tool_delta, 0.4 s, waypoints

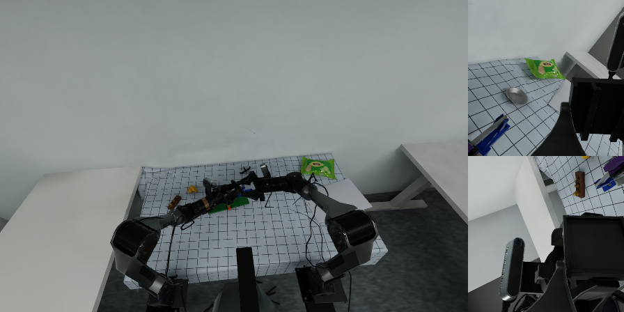R 15 690 424, -89 43 15, 35 86 -37, 56. L -16 707 435, 84 9 54, 50 -50 -70, 55. Camera 984, -2 75 66, 100 3 0

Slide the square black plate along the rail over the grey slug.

R500500500500500500460 L500500500500500500513
